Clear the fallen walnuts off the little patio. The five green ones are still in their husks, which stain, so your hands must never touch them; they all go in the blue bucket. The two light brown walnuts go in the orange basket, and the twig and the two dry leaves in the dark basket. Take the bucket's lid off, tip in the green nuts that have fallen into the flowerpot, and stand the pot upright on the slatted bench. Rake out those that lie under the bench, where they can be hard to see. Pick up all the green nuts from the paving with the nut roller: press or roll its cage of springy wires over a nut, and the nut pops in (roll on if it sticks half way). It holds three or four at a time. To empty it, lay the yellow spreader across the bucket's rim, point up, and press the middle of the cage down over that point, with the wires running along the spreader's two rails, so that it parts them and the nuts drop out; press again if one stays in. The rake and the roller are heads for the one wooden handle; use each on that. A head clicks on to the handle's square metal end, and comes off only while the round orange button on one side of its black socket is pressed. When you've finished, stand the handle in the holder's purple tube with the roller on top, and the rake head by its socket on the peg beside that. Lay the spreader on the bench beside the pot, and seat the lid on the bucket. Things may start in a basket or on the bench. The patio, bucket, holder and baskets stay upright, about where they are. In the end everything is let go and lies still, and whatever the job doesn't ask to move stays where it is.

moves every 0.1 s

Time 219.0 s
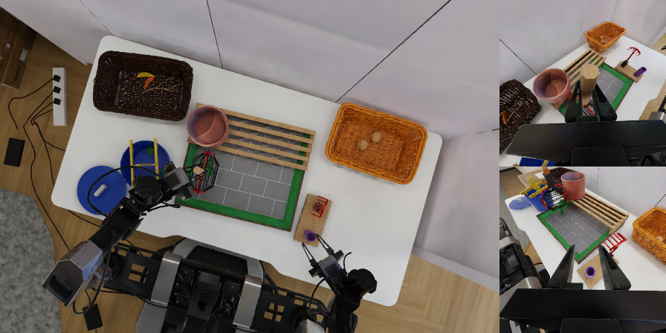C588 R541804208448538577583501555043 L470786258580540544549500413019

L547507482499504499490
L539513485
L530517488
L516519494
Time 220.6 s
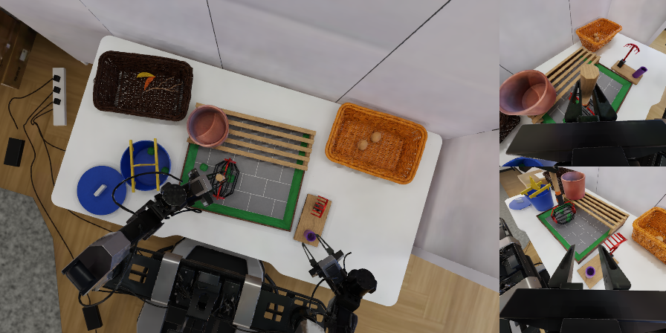C588 R541804208448538577583501555043 L481798254582539542546499411019

L496482500
L494468501
L490458504
L474470511
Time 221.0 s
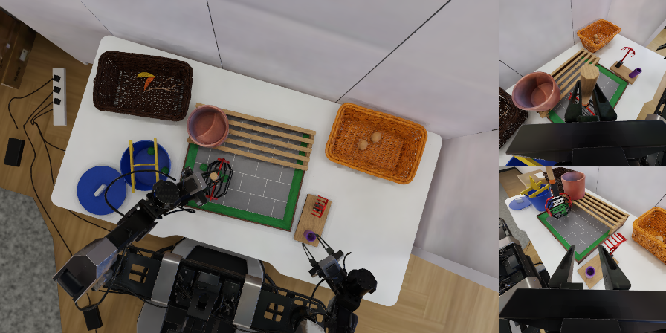C588 R541804208448538577583501555043 L478788255582540541546498411019

L462485515
L463499515
L472503511
L487502505
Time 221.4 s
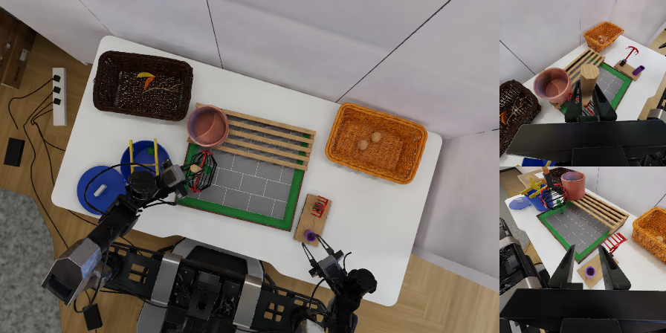C588 R541804208448538577583501555043 L466786260582540542546499411019

L496501501
hold
L500501498
L500501498
L501501498
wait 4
L500510500
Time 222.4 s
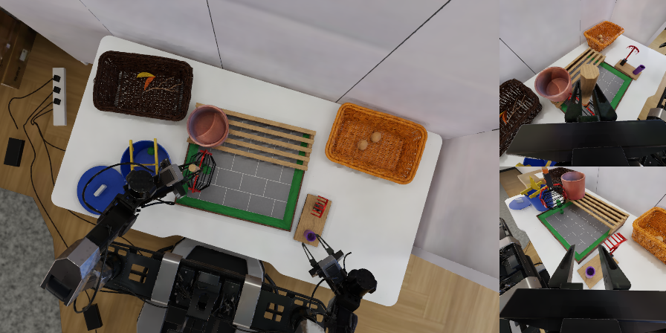C588 R541804208448538577583501555043 L465786260582540542546499411019

L500519500
L500523500
L500522500
L501519501
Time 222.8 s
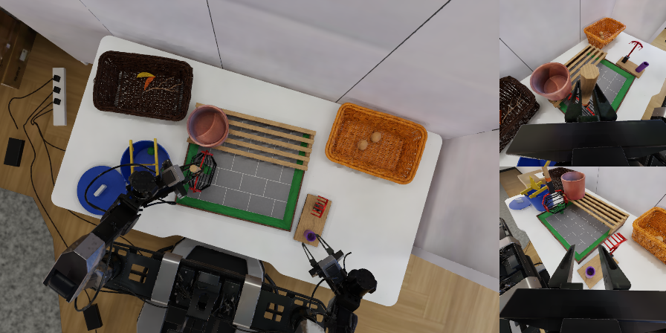C588 R541804208448538577583501555043 L465793260582539542546499411019

L501518501
L500519500
L500521500
L506514498
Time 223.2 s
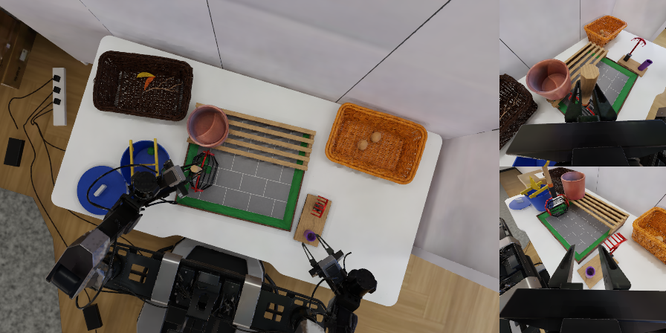C588 R541804208448538577583501555043 L465798260582539542546499411019

L513507496
L504504498
L492503502
L483503506
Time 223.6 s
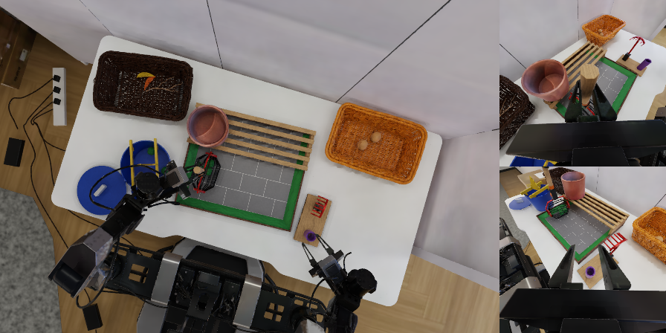C588 R541804208448538577583501555043 L466798259583539541545499411019

L481504507
L488489505
L494472503
L499463501
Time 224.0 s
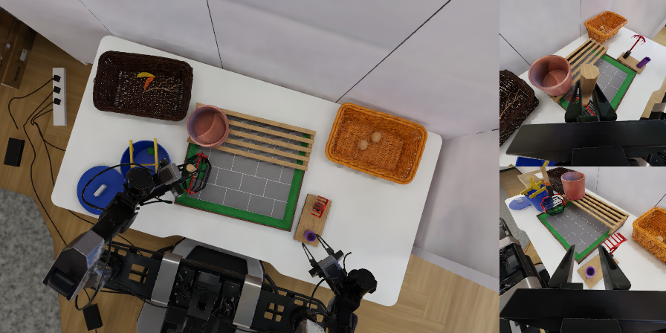C588 R541804208448538577583501555043 L462794260581542541546497411019

L500459502503500498490
L500476502
L500490502
hold
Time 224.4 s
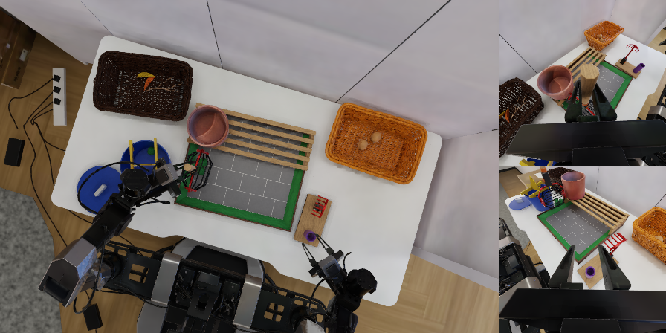C588 R541804208448538577583501555043 L462786260582540541546499411019

hold
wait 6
R487496506502496502500 L495491494500499500490
R473493512503491504500 L490481488500498500490
R453491520506483506500 L481464482501496499490
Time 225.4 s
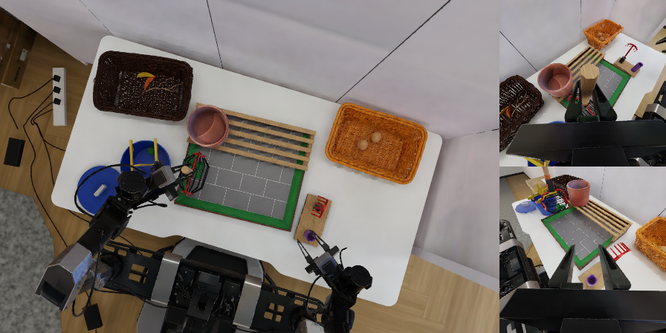C588 R535800212442532575579500561043 L460783258581541542547498412019

R440489525507478509500 L475454479502494498490
R433489526507476510500 L467453485502492498490
R433490527507476509500 L461455492501491499490
R438489526508478508500 L456460500501489499490
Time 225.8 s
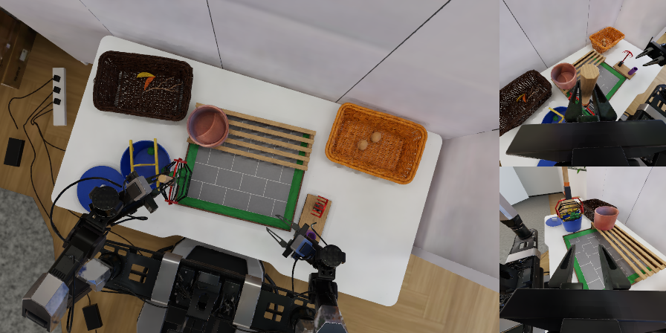C588 R511795222419516556557502582043 L447767253576541550556498417019

R442490524507480508500 L455462503501489499490
R456493517505484506500 L453465507501489499490
R469496512504489504500 L453467511502488499490
R485498507502495502500 L458482521502489500490
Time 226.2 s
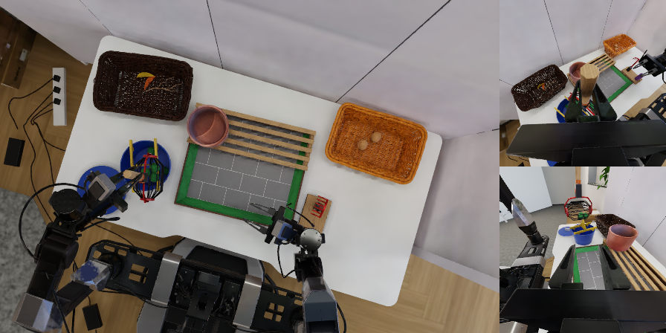C588 R496792229409506541541500591043 L429755257568540562568498426019

R494500502 L465494528501491500490
L477505526499493500490
L486512523499496500490
L495507512
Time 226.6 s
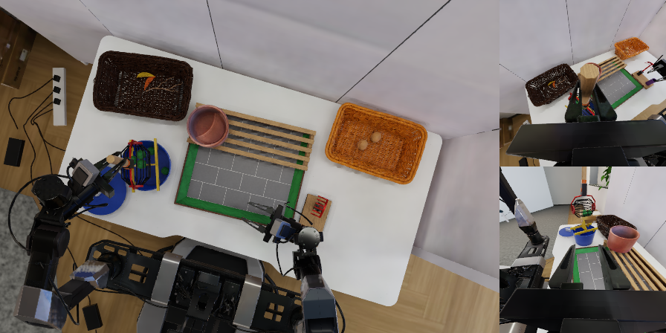C588 R495792229409506540540500592043 L421756266563539567573498432019

L498503504
hold
hold
L499508499500499500490
L498516498
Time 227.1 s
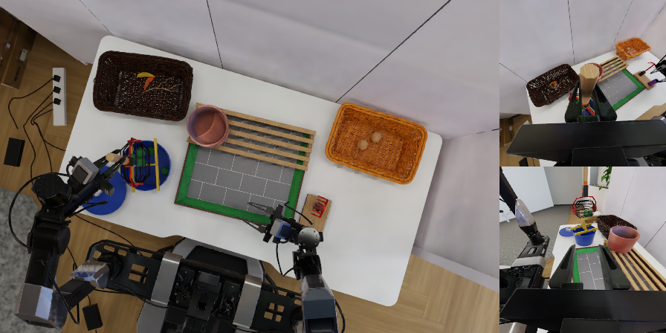C588 R495792229408505540540500592043 L421758266563539567573499432019

L499520497
L499519498
L500518499
L500518499
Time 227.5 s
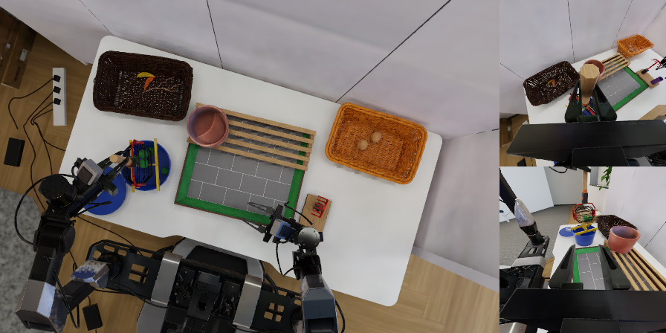C588 R495792229408505540540500592043 L421765266563538568573499432019

L500520498
L499521498
L499515498
L500510498
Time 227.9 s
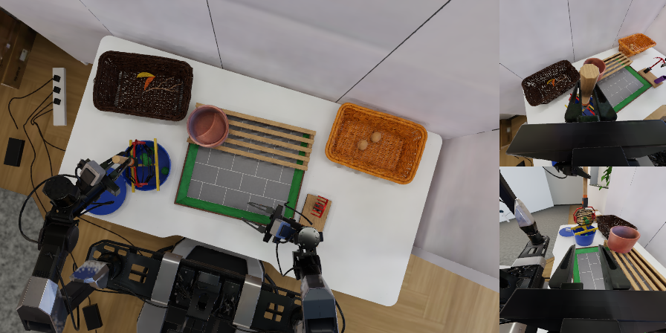C588 R495792229408505540540500592043 L420769266563537568573500432019

L499507499
L500507499
L500497499
L500487498
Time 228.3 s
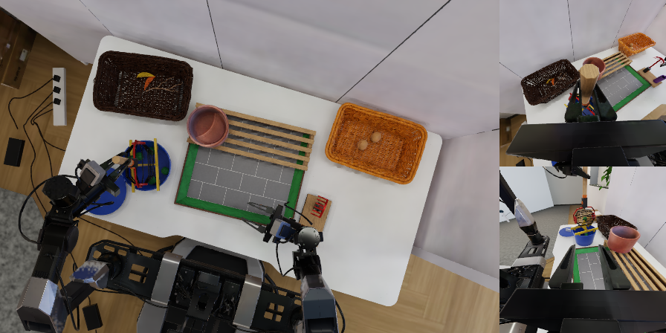C588 R495792229408505540540500592043 L420768266563538567573499432019

L500476499
L500470501
L500473501
L500477502
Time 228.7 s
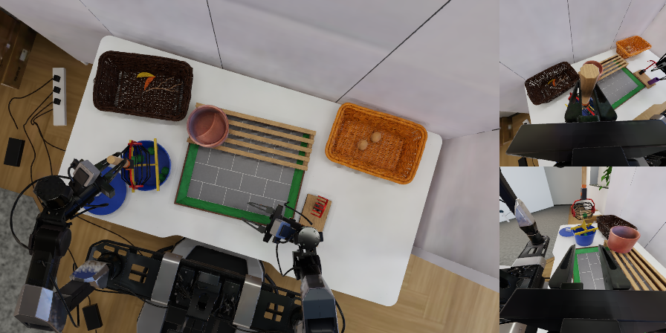C588 R495792229408505540540500592043 L420759265563540567573498432019

L500487501
L500494502
hold
hold
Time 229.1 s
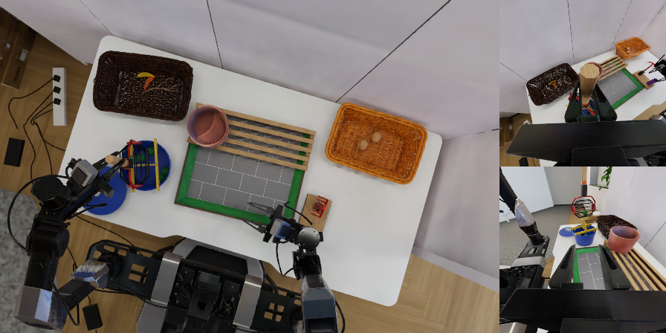C588 R495792229408505540540500592043 L420757265563539567573499432019

hold
hold
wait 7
L500509500
L499517500
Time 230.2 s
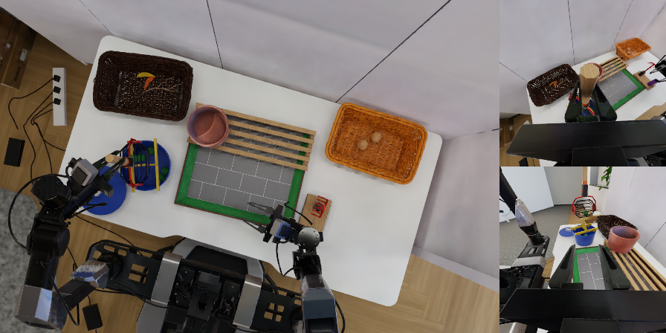C588 R495792229408505540540500592043 L420758266563539567573499432019

L499523500
L499520499
L499517499
L499518498
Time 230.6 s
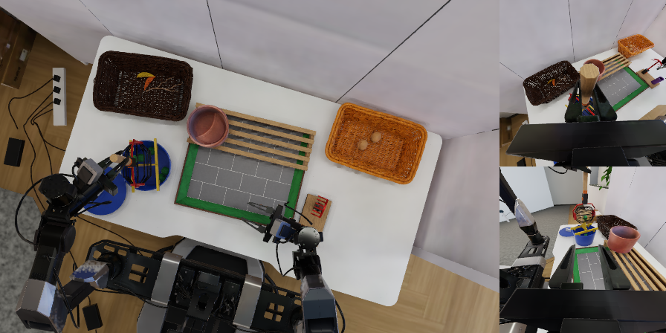C588 R495792229408505540540500592043 L420765266563538568574499432019

L499521498
L499522498
L499516498
L499510498
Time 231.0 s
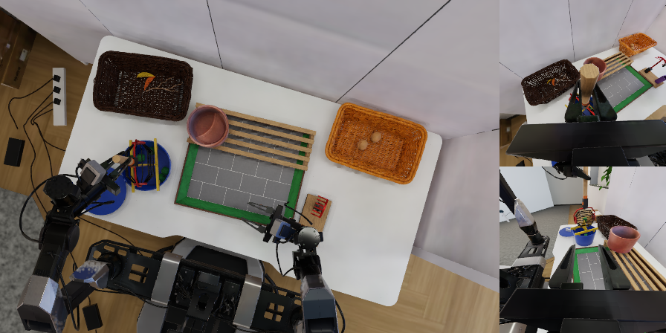C588 R495792229408505540540500592043 L420770266563537568574500432019

L499506498
L499506498
L499496498
L499486498
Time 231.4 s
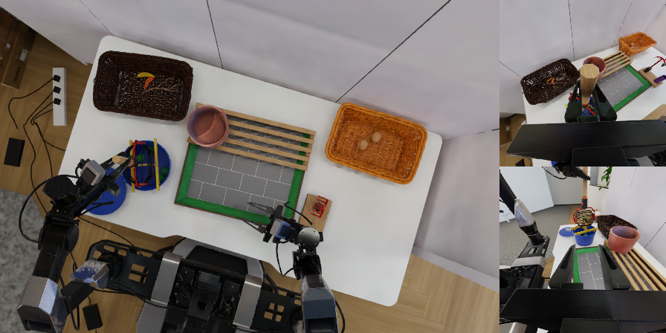C588 R495792229408505540540500592043 L420769266563539568574499432019

L500475499
L500468501
L500471501
L500476502
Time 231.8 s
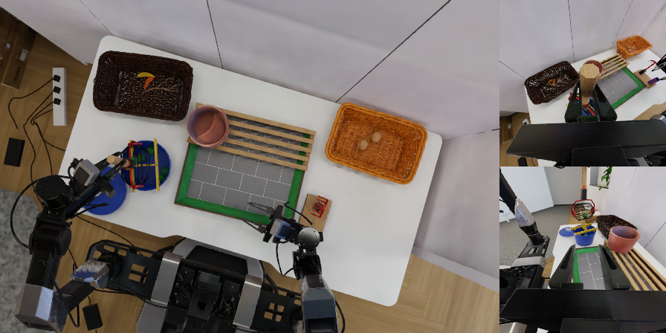C588 R495792229408505540540500592043 L420760265563540567574498432019

L500486501
L500493501
L500498501
L500498501
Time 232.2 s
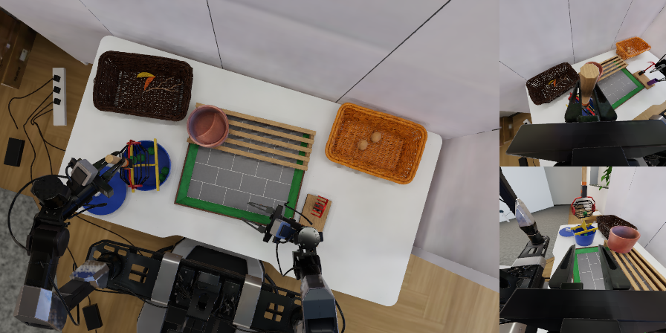C588 R495792229408505540540500592043 L420757266563540567574498432019

L500498501
L500498500
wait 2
L509502504
L517505507
L517513505
L512519502
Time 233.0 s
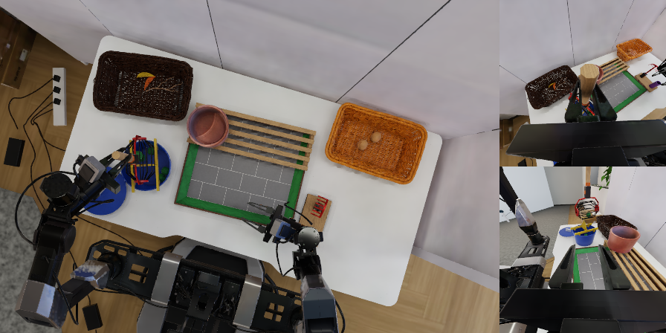C588 R495792229408505540540500592043 L424759268562538568574499433019

L503521500
L500519498
L494515497
L490512497
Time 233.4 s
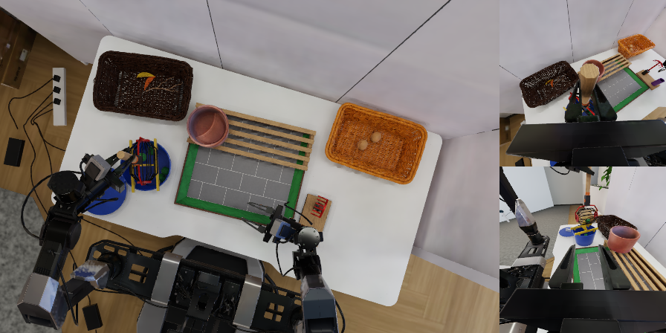C588 R495792229408505540540500592043 L423766268563539567574498432019

L489511498
L490514498
L494517498
L497518498
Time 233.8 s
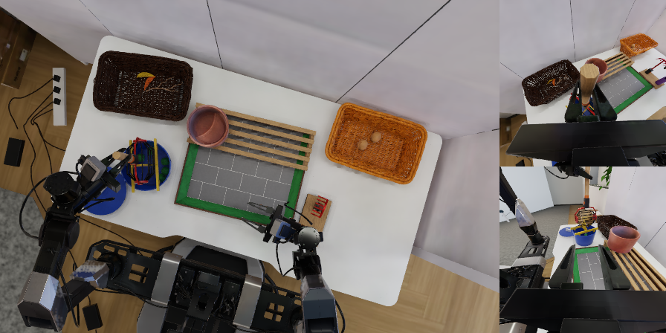C588 R495792229408505540540500592043 L420770269562538568574499433019

L500513497
L500509497
L500506497
L500506498
